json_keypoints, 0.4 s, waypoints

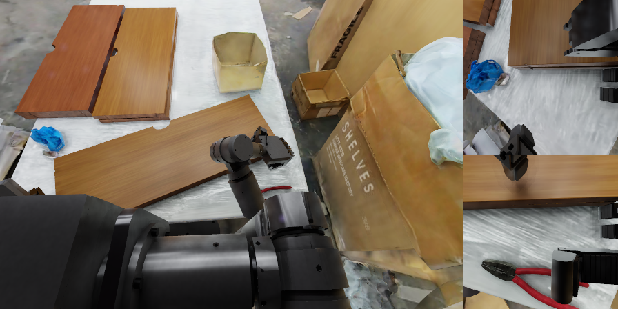R 355 -451 62, 7 34 -94, 23 91 34, 124, tips -60 -29 152, -102 -169 146, -80 -192 142, -6 -90 64. L 212 372 88, 57 48 -66, -27 -65 -71, 123, tips -61 50 146, -93 189 127, -70 213 122, -11 105 33. Camera 27 -297 758, 44 -4 -90, -4 -100 2
{"right": {"points": [346.8, -491.8, 174.5, 338.0, -517.0, 37.1, 371.4, -385.9, 86.4], "thumb": [-60.4, -28.5, 151.8], "index": [-102.1, -168.5, 146.3], "middle": [-79.6, -191.7, 141.8], "ring": [-5.6, -90.1, 63.9]}, "left": {"points": [143.2, 314.7, 167.9, 192.7, 325.8, 37.8, 231.4, 419.0, 138.9], "thumb": [-61.3, 50.1, 145.8], "index": [-93.0, 189.0, 127.0], "middle": [-70.1, 213.3, 121.9], "ring": [-10.9, 104.8, 32.8]}}

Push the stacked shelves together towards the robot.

{"right": {"points": [355.4, -490.0, 176.7, 348.5, -516.4, 39.5, 379.6, -384.5, 88.0], "thumb": [-60.4, -28.3, 151.8], "index": [-100.6, -166.4, 146.7], "middle": [-80.2, -192.4, 141.6]}, "left": {"points": [137.5, 305.2, 167.7, 186.1, 316.4, 36.9, 226.4, 409.5, 139.1], "thumb": [-61.5, 50.2, 145.8], "index": [-93.1, 189.2, 126.9], "middle": [-66.1, 206.7, 124.6], "ring": [-11.1, 104.8, 32.4]}}
